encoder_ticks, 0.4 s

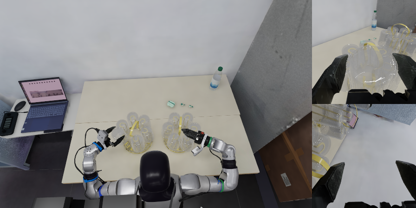R joints -2 -73 -33 -8 -2 -62 28, 237 -149 304, 51 86 -8, -23 22 95, 81. L joints -10 62 41 -21 -61 52 -51, 281 196 255, 66 -73 -16, -74 -67 1, 70. Camera -129 -6 1128, 55 -1 -83, -6 -100 -3
2021,1219,1667,1951,2024,1342,2365,81,1935,2751,2515,1805,1359,2644,1464,70

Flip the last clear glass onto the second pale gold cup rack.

2021,1219,1667,1951,2024,1342,2365,82,1989,2670,2462,1786,1446,2544,1437,55
